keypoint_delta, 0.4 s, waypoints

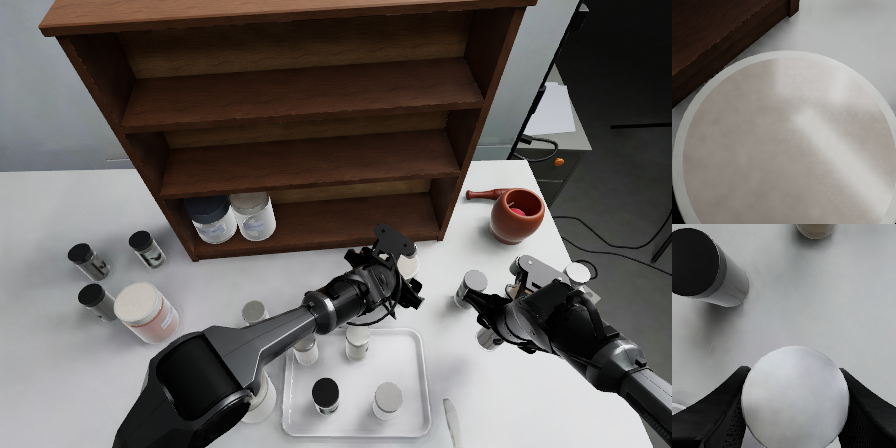R 270 655 257, 13 94 32, 82 8 -56, 42. L 105 701 383, 45 72 52, 76 0 -65, 80. Camera 778, -2 81 58, 100 2 0

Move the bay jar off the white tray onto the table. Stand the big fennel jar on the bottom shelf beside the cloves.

R506524511590494471511486508 L500503500470497531534497477
